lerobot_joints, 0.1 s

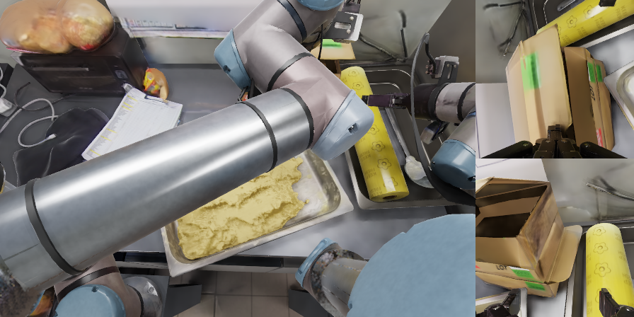R joints 49 -99 131 -139 -47 139, 521 -330 234, 60 37 -71, 23 -93 -29, 87. L joints 35 -81 91 -127 -67 -128, 570 -107 351, 56 -10 -82, -81 16 -57, 1. Camera 81 2 769, 43 4 -90, 4 -100 -3
{"right_j1.pos": 48.9, "right_j2.pos": -98.9, "right_j3.pos": 131.2, "right_j4.pos": -139.5, "right_j5.pos": -47.3, "right_j6.pos": 138.6, "right_grip.pos": 100, "left_j1.pos": 35.1, "left_j2.pos": -80.6, "left_j3.pos": 91.4, "left_j4.pos": -127.1, "left_j5.pos": -66.9, "left_j6.pos": -127.9, "left_grip.pos": 1}

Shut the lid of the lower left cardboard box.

{"right_j1.pos": 48.9, "right_j2.pos": -98.9, "right_j3.pos": 131.2, "right_j4.pos": -139.5, "right_j5.pos": -47.3, "right_j6.pos": 138.6, "right_grip.pos": 100, "left_j1.pos": 34.8, "left_j2.pos": -80.7, "left_j3.pos": 92.9, "left_j4.pos": -128.3, "left_j5.pos": -66.9, "left_j6.pos": -128.3, "left_grip.pos": 0}
